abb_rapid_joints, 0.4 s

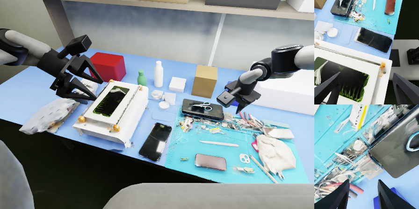R joints -82 52 -92 -87 -2 -6 -60, 476 -236 75, -2 0 -100, 84 54 -1, 38. L joints -76 88 -76 -106 45 -8 -71, 402 232 233, 1 -70 -71, -100 0 -1, 69. Torso joints 559. Base. Camera 65 60 511, 70 0 -71, 0 -100 0
T_ROB_R: MoveAbsJ [-81.8,51.8,-92.0,-87.1,-1.8,-6.4,-60.1], vmax, fine, tool0;
T_ROB_R: g_MoveTo 38.5;
T_ROB_L: MoveAbsJ [-76.4,87.6,-76.2,-105.7,45.2,-8.0,-70.8], vmax, fine, tool0;
T_ROB_L: g_MoveTo 69.5;
Set_torso [558.8];
Set_base [0.0,0.0,0.0];

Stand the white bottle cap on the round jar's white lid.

T_ROB_R: MoveAbsJ [-80.1,55.9,-92.2,-82.1,-13.5,-25.6,-54.7], vmax, fine, tool0;
T_ROB_R: g_MoveTo 28.2;
T_ROB_L: g_MoveTo 70.5;
